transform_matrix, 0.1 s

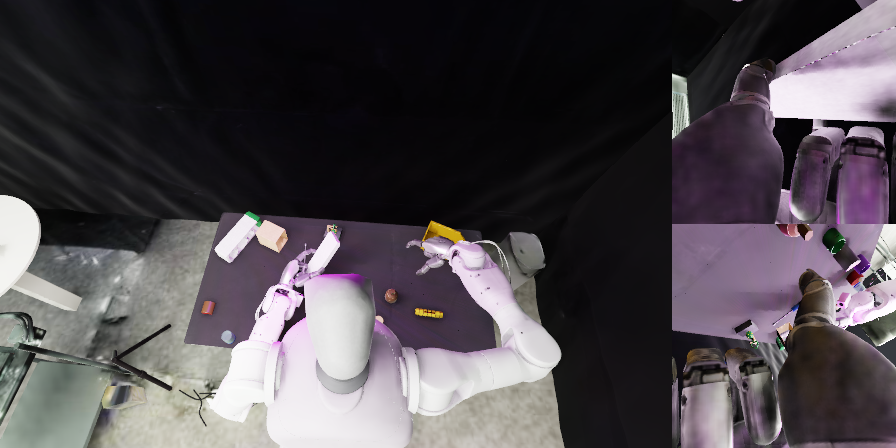R 436 -268 173, -11 41 -90, -97 -25 0, 96, tips -58 -44 198, -59 -159 197, -25 -78 97, -4 -80 91, 14 -85 82. L 428 99 142, 37 -91 -17, 91 39 -10, 64, tips -50 67 196, -52 147 196, -22 83 95, -3 85 90, 15 90 78. Camera -93 -1 1357, 50 3 -87, 4 -100 -1
right matrix: 0.226 -0.968 -0.106 0.436 -0.876 -0.250 0.412 -0.268 -0.426 0.000 -0.905 0.173; gripper: 0.096; thumb: -0.058 -0.044 0.198; index: -0.059 -0.159 0.197; middle: -0.025 -0.078 0.097; ring: -0.004 -0.080 0.091; little: 0.014 -0.085 0.082
left matrix: -0.155 0.914 0.374 0.428 0.115 0.393 -0.912 0.099 -0.981 -0.098 -0.166 0.142; gripper: 0.064; thumb: -0.050 0.067 0.196; index: -0.052 0.147 0.196; middle: -0.022 0.083 0.095; ring: -0.003 0.085 0.090; little: 0.015 0.090 0.078

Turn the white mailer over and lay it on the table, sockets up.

right matrix: 0.226 -0.968 -0.107 0.436 -0.877 -0.250 0.411 -0.268 -0.425 0.001 -0.905 0.173
left matrix: -0.012 0.949 0.317 0.440 -0.079 0.315 -0.946 0.038 -0.997 -0.036 0.071 0.192; gripper: 0.048
